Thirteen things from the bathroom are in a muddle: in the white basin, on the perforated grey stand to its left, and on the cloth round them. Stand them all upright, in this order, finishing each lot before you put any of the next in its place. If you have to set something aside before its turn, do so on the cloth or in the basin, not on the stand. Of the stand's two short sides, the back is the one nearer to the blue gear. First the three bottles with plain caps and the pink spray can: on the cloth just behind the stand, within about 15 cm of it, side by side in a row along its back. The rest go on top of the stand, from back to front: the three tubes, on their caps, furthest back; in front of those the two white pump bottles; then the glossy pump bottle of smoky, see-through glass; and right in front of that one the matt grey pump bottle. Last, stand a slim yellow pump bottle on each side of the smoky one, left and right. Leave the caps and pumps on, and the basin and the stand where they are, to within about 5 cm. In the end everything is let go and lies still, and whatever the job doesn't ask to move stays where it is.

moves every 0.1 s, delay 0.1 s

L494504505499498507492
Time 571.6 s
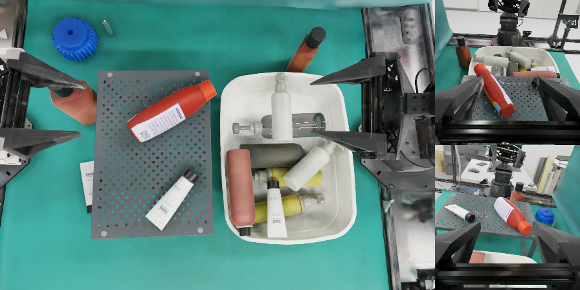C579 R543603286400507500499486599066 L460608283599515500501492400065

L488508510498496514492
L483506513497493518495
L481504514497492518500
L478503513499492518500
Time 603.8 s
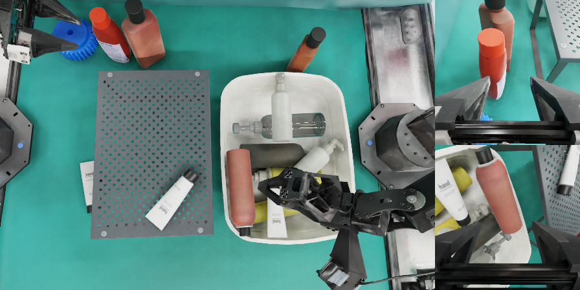C579 R530634252441580514425440528066 L440644332586551498502492400049

R497513488521494495500 L505477487501497513500
R490519493519494496500 L504477488502495512500
R484524498517495497500 L504477487503495511500
R487516501511497499500 L503484493503497507500
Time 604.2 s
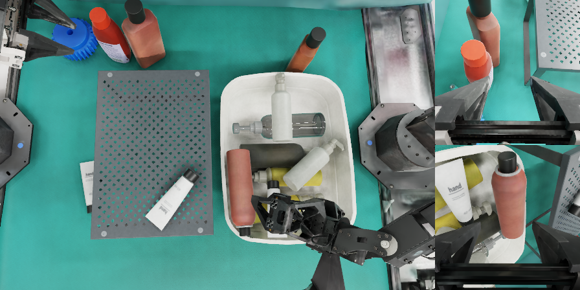C579 R528643248447579530419442507066 L440636325576564500508491401049

R493504501505499501500 L503484493503496506500
R496494501 L502480492502494506500
R497492500 L503476487504494505500
R498492501 L502476486504493505500
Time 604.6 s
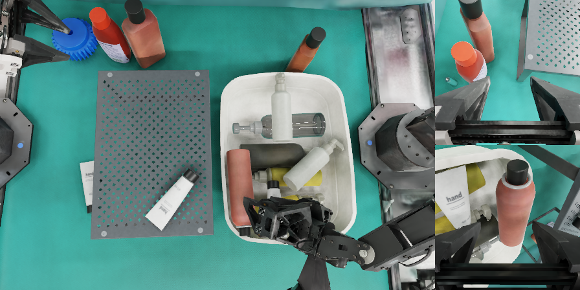C579 R526648248447578534417444501066 L440631319570571505515492401049

R498492501 L501476486505493504500
R499493501 L500475487505493503500
R499494500 L499476488505493501500
R499495500 L498475488505493500500
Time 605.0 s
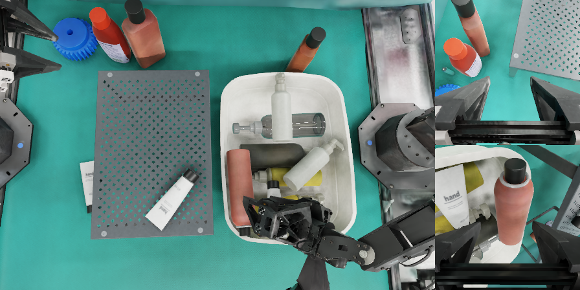C579 R526647248447577535418443501066 L439625311565575512524495403049

R499496500 L500482494505496500500
R499497500 L500483495505497499500
L499483497504496498500
L499482495503496498500
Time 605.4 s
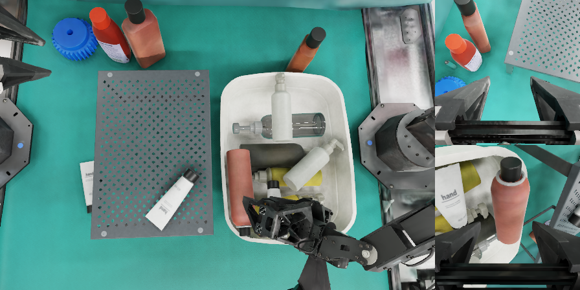C579 R525646248446577535418442502066 L437620307563575518530498405049

L501486498503498499500
L502487499503498498500
L502488500502498498500
L502488499502498497500
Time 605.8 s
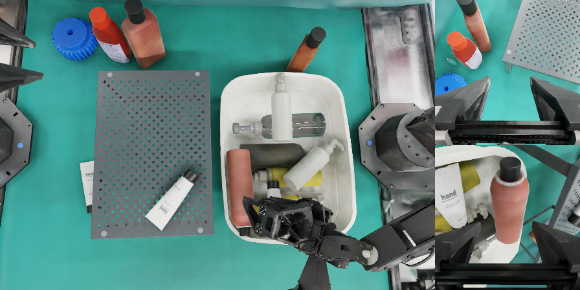C579 R525646248446577534419442502066 L436617305563575521534498406049

L502488499502498497500
L502488499502498497500
L501487499502498498500
L502490501
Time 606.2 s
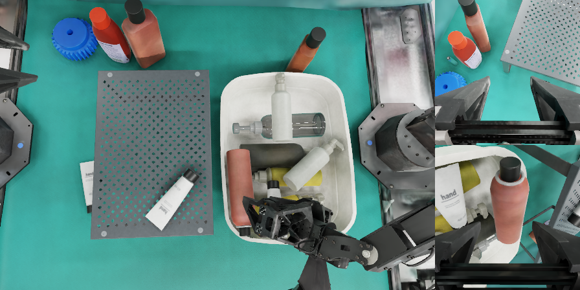C579 R525646248446577534419442502066 L435615303564573523536498407049

L504491502
L505493503
L505493504
L505493504
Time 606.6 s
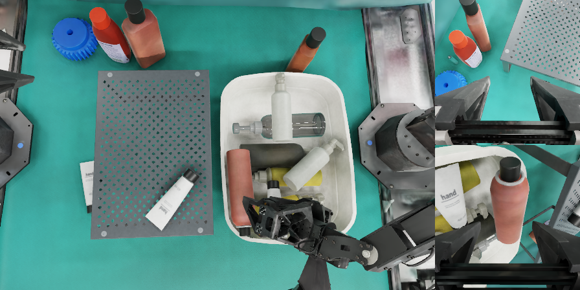C579 R525646248446577534419442502066 L434614302564573524537498407049

L505493504
L505496503
L503499503
L502499501
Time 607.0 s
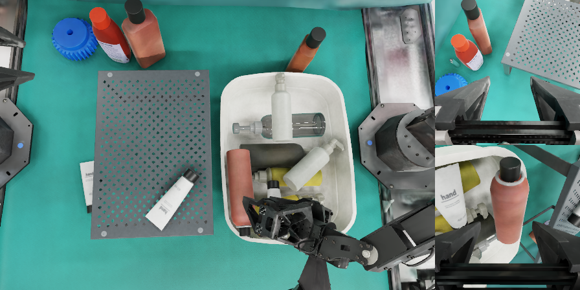C579 R525646248446577534419442502066 L435613303565572525537499407049

hold
hold
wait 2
R494505503
R488508506499500501500
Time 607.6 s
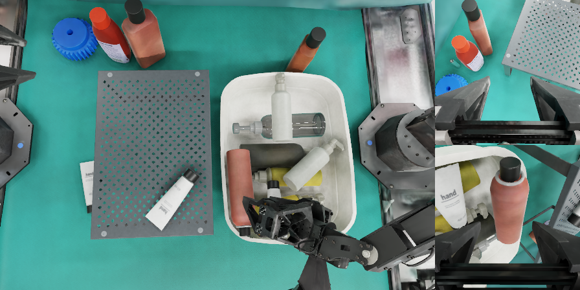C579 R525646248446577534419442502066 L435613303565572525537499407049

R486514508
R488516507
R493516506
R494514505
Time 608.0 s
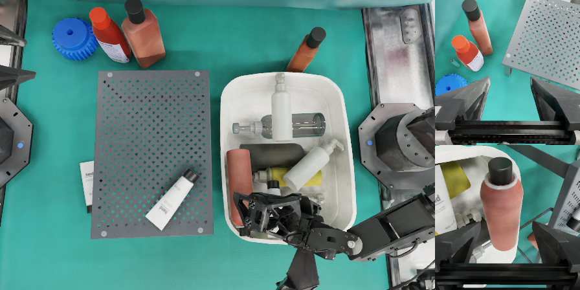C579 R521648250445576533420441503066 L435613303565572525537499407049

R496513504
R496513504
R497513504
R497512504
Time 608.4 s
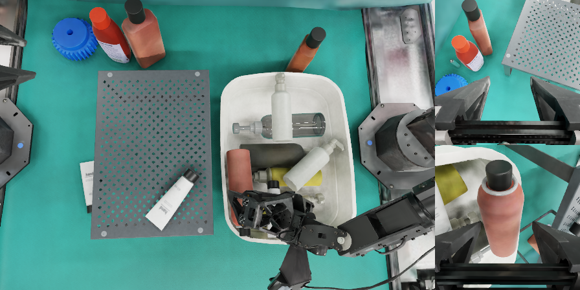C579 R519651251445576533420441502066 L435613303565572525537499407049

R498510504
R498509504
R500508503
R501507501
